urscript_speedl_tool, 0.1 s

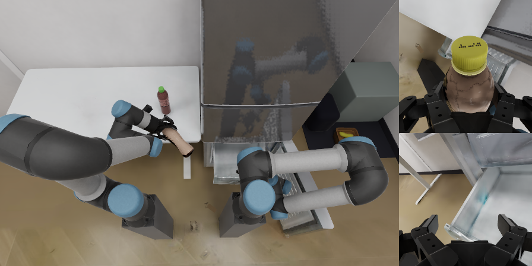R 263 1304 472, -68 50 54, 74 45 50, 85. L -145 958 532, 61 79 4, 68 -55 48, 61. Camera 1560, 0 87 49, 100 0 0

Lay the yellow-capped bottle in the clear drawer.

speedl(in_tool([0.012, -0.012, -0.004, 0.00, 0.00, 0.00]), a=5) # right
rq_move(0) # right
speedl(in_tool([-0.009, -0.007, -0.001, 0.02, -0.06, -0.07]), a=5) # left
rq_move(192) # left
